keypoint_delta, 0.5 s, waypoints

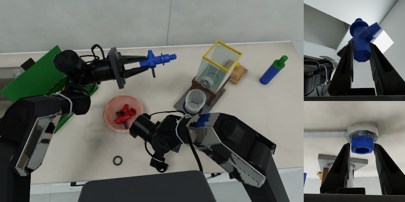R 61 689 228, 18 89 42, -93 1 38, 28. L -24 417 337, 98 -17 11, -20 -84 51, 20. Camera 722, 0 88 47, 100 0 0

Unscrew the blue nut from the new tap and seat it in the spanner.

R501513502490499504511499495 L500500500504517490496484510
